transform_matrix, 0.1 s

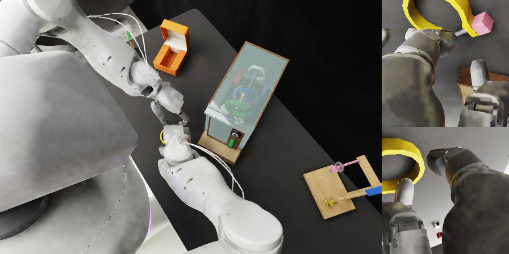R 308 90 39, -13 22 -97, -87 -49 1, 24, tips -47 -76 194, -45 -107 194, -23 -75 100, -5 -78 94, 15 -85 83. L 375 120 48, -16 -25 -96, 85 -53 -1, 26, tips -41 80 195, -41 114 195, -17 76 102, 2 79 96, 21 80 84. Camera 180 -208 948, 24 29 -93, 77 -64 0
right matrix: 0.477 -0.869 -0.130 0.308 -0.841 -0.494 0.219 0.090 -0.254 0.005 -0.967 0.039; gripper: 0.024; thumb: -0.047 -0.076 0.194; index: -0.045 -0.107 0.194; middle: -0.023 -0.075 0.100; ring: -0.005 -0.078 0.094; little: 0.015 -0.085 0.083
left matrix: 0.510 0.845 -0.161 0.375 0.809 -0.535 -0.245 0.120 -0.294 -0.005 -0.956 0.048; gripper: 0.026; thumb: -0.041 0.080 0.195; index: -0.041 0.114 0.195; middle: -0.017 0.076 0.102; ring: 0.002 0.079 0.096; little: 0.021 0.080 0.084

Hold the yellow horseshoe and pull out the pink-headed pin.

right matrix: 0.479 -0.868 -0.132 0.310 -0.839 -0.497 0.221 0.092 -0.258 0.005 -0.966 0.021; gripper: 0.023
left matrix: 0.509 0.846 -0.162 0.375 0.809 -0.534 -0.246 0.120 -0.294 -0.006 -0.956 0.048; gripper: 0.025
